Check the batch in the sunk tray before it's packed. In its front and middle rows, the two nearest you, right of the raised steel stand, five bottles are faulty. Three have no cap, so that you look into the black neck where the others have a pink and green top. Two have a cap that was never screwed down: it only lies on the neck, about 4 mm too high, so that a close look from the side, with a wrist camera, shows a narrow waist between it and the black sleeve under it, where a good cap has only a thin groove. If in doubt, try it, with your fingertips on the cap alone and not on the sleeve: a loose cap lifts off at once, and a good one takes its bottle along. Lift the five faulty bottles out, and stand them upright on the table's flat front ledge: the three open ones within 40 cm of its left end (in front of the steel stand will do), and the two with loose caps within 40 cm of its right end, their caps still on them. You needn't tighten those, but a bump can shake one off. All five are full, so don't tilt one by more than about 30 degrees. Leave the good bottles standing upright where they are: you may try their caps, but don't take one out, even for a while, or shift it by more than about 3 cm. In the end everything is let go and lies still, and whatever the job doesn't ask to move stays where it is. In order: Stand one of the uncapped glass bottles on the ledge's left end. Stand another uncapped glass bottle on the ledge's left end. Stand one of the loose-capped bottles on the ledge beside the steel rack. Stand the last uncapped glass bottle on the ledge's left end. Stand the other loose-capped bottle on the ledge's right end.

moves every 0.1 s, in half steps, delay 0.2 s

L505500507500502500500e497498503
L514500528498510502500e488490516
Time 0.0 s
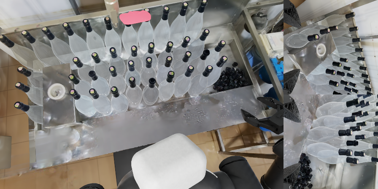C573 R614688297456559568584501554093e618699200 L370655258527559576594501466093e398663165

L530502558497522505500e477480532
L549504584494532507500e467470548
L566508600492538507500e462460563
L584512614492544509500e459448577
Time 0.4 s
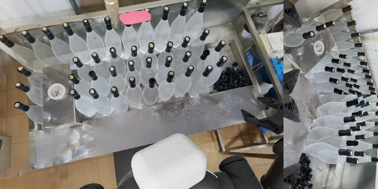C573 R614688297456559568584501554093e618699200 L376655268535561571588503454093e394659172

L601518620490550510500e462438590
L614524617487552512500e468428601
L623532613485550513500e477420607
L627540601485548513500e488414612
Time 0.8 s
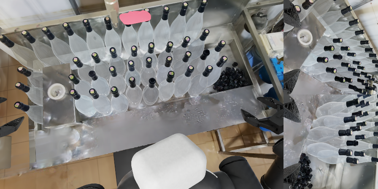C573 R614688297456559568584501554093e618699200 L395658292552568552568505426093e388647188

L624550588483546515500e502412613
L616558576483540515500e515410612
L601558563484532517500e529406604
L583558553486526517500e540410597
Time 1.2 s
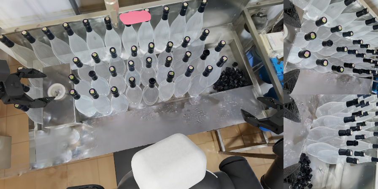C573 R614688297456559568584501554093e618699200 L421666310558577527540502408093e387631210

L566556547488522520500e550416591
L546552541489516520500e556424582
L533544538492510519500e558432570
L517534534496506520500e559440558
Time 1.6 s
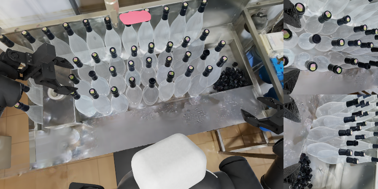C573 R614688297456559568584501554093e618699200 L435675319553584513526499403093e394616226

L506526530498504518500e555450547
L501518525499504514500e548460535
L496512520499502512500e535474526
L495506513500500508500e521484515
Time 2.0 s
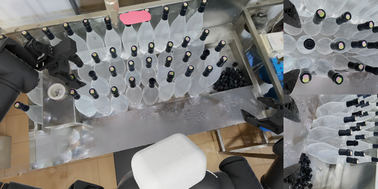C573 R614688297456559568584501554093e618699200 L440682327543590508521499402093e405604237

L498500508e509492504
hold
hold
hold
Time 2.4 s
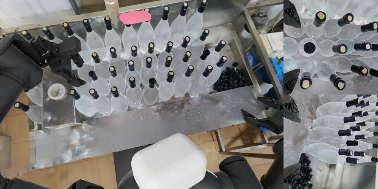C573 R614688297456559568584501554093e618699200 L439683328540591508521500402093e409602240

hold
L504510501500500500468
L508522502500500500468
L513530499500500500473
L515532497498500500488
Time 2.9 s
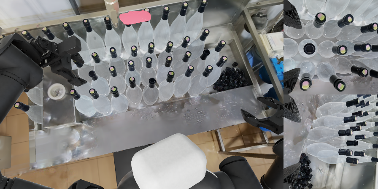C573 R614688297456559568584501554093e618699200 L439684329539591509521500402072e409602240

L513532497
L511524498
L513522499500502500491
L514526501500502500491
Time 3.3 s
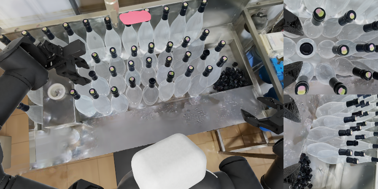C573 R614688297456559568584501554093e618699200 L441689329540591509521500402061e409603242

L515530497498502500493
L515530499
L515530499
L513524499
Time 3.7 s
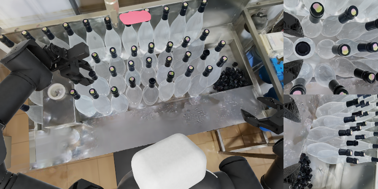C573 R614688297456559568584501554093e618699200 L443694330539591508521500402053e409605243

L507512497500500500460
L505502497500500500460
L503500497500500500460
L502500498500500500470
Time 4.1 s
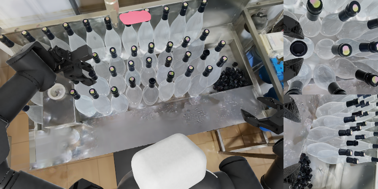C573 R614688297456559568584501554093e618699200 L445697330539592509521500402032e410606244

L502500498500500498470
L502500498500500498470
L502496498
L502492498
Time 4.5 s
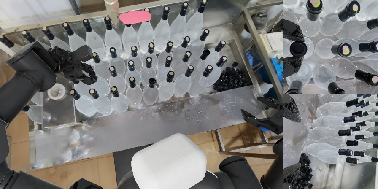C573 R614688297456559568584501554093e618699200 L444697330539591509521500402032e409606244

L502486498
L502480500
L503472505
L502464509
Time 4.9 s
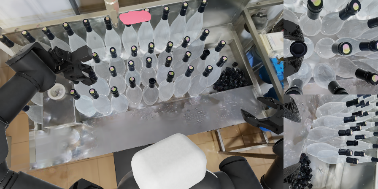C573 R614688297456559568584501554093e618699200 L444697328539592508521499402032e409606244

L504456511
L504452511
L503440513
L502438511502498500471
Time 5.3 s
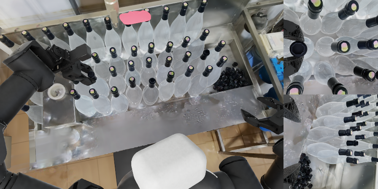C573 R614688297456559568584501554093e618699200 L444692328540591507521499402030e410603243

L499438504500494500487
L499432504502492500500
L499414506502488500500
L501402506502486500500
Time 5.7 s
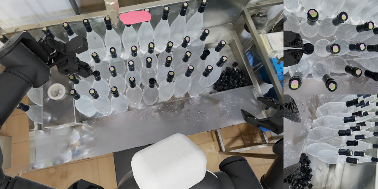C573 R614688297456559568584501554093e618699200 L445680329540591509524499403000e412599240

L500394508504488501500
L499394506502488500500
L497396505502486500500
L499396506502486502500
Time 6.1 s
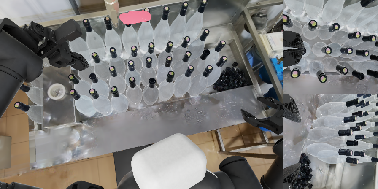C573 R614688297456559568584501554093e618699200 L445660329539591512533499406000e416592237

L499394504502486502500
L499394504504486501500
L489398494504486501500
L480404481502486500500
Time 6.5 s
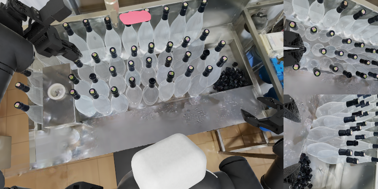C573 R614688297456559568584501554093e618699200 L445640329537592516543499410000e422586234

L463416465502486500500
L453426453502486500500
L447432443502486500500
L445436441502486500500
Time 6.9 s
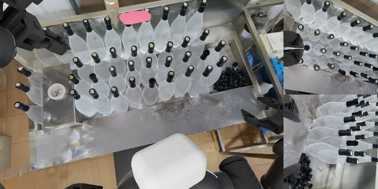C573 R614688297456559568584501554093e618699200 L439623322535591520550499414000e425581229

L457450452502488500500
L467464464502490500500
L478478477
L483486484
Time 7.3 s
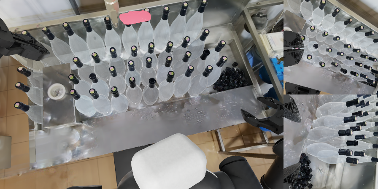C573 R614688297456559568584501554093e618699200 L431613313533591523557500418000e424579221

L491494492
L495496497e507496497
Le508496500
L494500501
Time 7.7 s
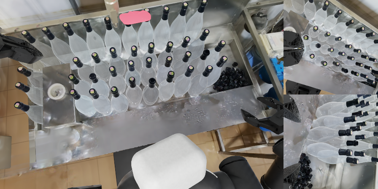C573 R614688297456559568584501554093e618699200 L430611310534591523558500418000e424578219

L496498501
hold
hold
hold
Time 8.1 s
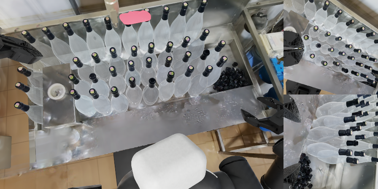C573 R614688297456559568584501554093e618699200 L429611310533591524558500419000e425578218

hold
L500500502500498500540
L500500502500498500540
L500500500500500500540
L500502500498500500535
L500502500498500500523
L500502500500500500513
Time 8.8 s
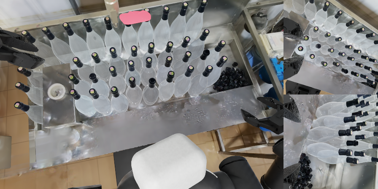C573 R614688297456559568584501554093e618699200 L429611310533591524558500419042e425577218

hold
hold
hold
hold
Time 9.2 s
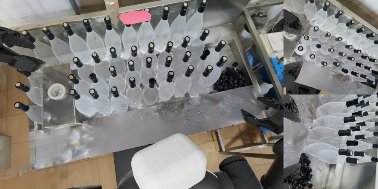C573 R614688297456559568584501554093e618699200 L429611310533591524558500419060e425578219

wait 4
L499510506500502502500e499502506
L495542521497510503500e488512520
L491588541495522505500e473528539
L492634556493530503500e459544555
L498664557494536501500e452558561
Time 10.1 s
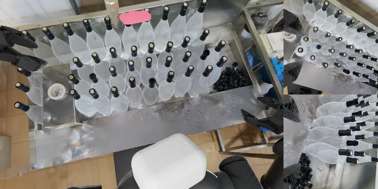C573 R614688297456559568584501554093e618699200 L428618315532592521552501415060e422581223

L509682551495540497500e448570562
L524688538497542493500e448580558
L536684522499540487500e451582549
L544666505499536484500e457580538
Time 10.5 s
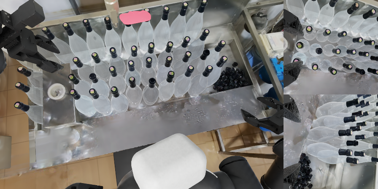C573 R614688297456559568584501554093e618699200 L429652326537592510526500404060e413593233

L540638496501528484500e463572527
L535602489501520484500e472556516
L524560491500512490500e484534509
L509526496501506496500e495514505
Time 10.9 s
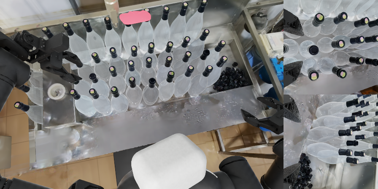C573 R614688297456559568584501554093e618699200 L438680326549587503506500400060e406606239

L504504501
hold
hold
hold
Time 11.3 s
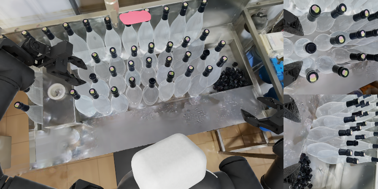C573 R614688297456559568584501554093e618699200 L439683326550587502503500400060e404609240

L506510501
L512522501
L517530498
L515530497
L515528497
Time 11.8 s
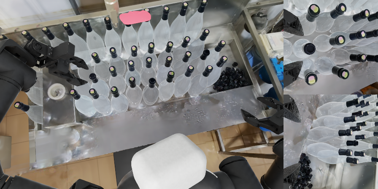C573 R614688297456559568584501554093e618699200 L441686326550586502503501400060e404609241

L511520496
L511520496498500502492
L510522500498500500492
L513524499498500500494
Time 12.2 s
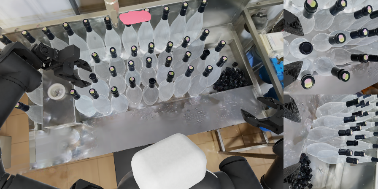C573 R614688297456559568584501554093e618699200 L443690326550587502503501400058e405610242

L511520498
L511516498
L511516498
L509516498
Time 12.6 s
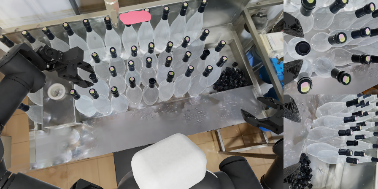C573 R614688297456559568584501554093e618699200 L445694326550587502504500400053e405611243

L509514498
L506512499
L506510499
L504506499500500500460
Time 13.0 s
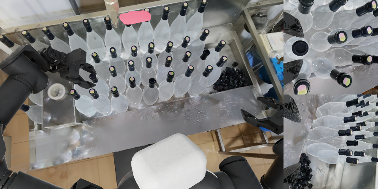C573 R614688297456559568584501554093e618699200 L446696326550587502504500400053e405611243

L502502498500500500460
L500500498500500500460
L500500500500500500470
L500500500500500500470
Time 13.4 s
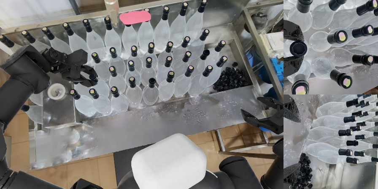C573 R614688297456559568584501554093e618699200 L447697326550587502504500400031e405611244

L500500500500500500470
L500496500
L500490500
L500484500
L502480500
L503472503
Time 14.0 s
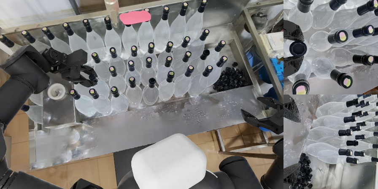C573 R614688297456559568584501554093e618699200 L446697326550587502504499400031e405611243

L505466503
L507470506
L507478506
L509484506
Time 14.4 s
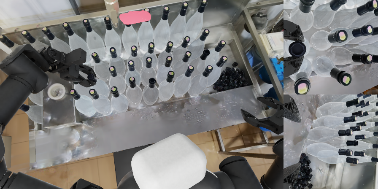C573 R614688297456559568584501554093e618699200 L446694325549587501504499400031e405610243

L509484506
L507484506
L507484506
L507486506
L505490505
L501494504
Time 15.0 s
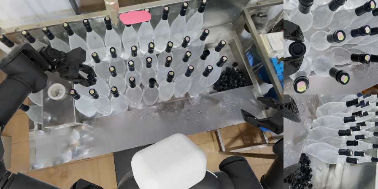C573 R614688297456559568584501554093e618699200 L446693325550587501504499400031e405610243

L501496504
hold
hold
hold
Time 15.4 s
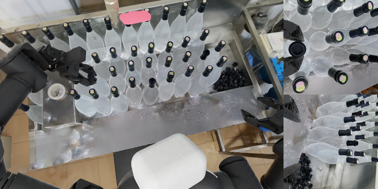C573 R614688297456559568584501554093e618699200 L447692326550587501504500400031e406610243

hold
L500496500
L500492500
L500484500
L498480500
L498474500
L500468502
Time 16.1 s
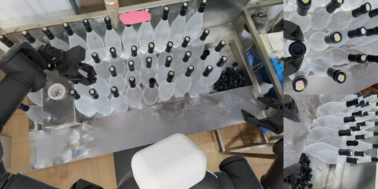C573 R614688297456559568584501554093e618699200 L447690326550587502504500400031e406609242

L500458502500496500490
L500450502500494500490
L500440500500492500490
L502434500500492500490
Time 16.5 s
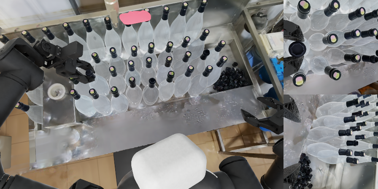C573 R614688297456559568584501554093e618699200 L446682326550587503506500400031e407606240

L502424500502490502490
L502418502502488500490
L500410502502488500490
L500406500500488500490
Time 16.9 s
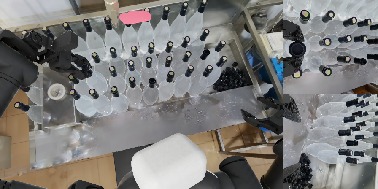C573 R614688297456559568584501554093e618699200 L447670326550587506513499401031e408601237

L497404503502486502490
L499402506502486500490
L497404503502486500490
L497404503502486500490
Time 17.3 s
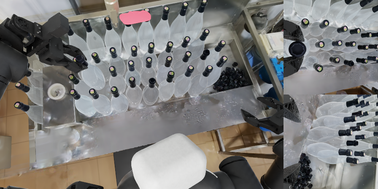C573 R614688297456559568584501554093e618699200 L447649326549587511522499403031e413593234

L494404499502486502490
L495404497502486502490
L491410486500486500490
L489414475500486500490
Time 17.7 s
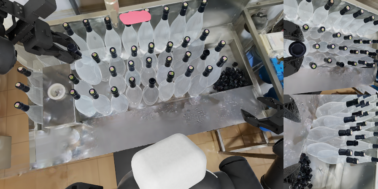C573 R614688297456559568584501554093e618699200 L447630325547587515531499405031e418587231

L486428462502486500490
L481440455502486502490
L481460455500488502490
L484472462500490502490
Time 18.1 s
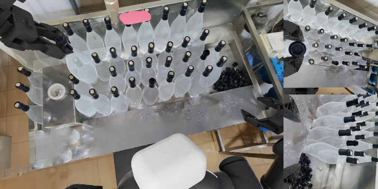C573 R614688297456559568584501554093e618699200 L446617320547586519538500408031e421583227

L485484474500492500490
L486488481
L488498489
L491502496
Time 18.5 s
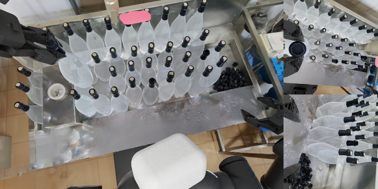C573 R614688297456559568584501554093e618699200 L444610313546586522543501410031e421580220

L492506500
L492506500
L492506500
L492506500
L494504501
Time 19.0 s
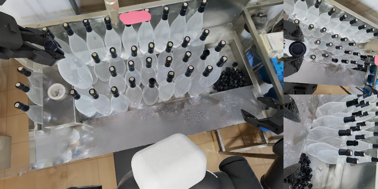C573 R614688297456559568584501554093e618699200 L444610312546586522543500410031e421580219

L496502501
hold
hold
hold
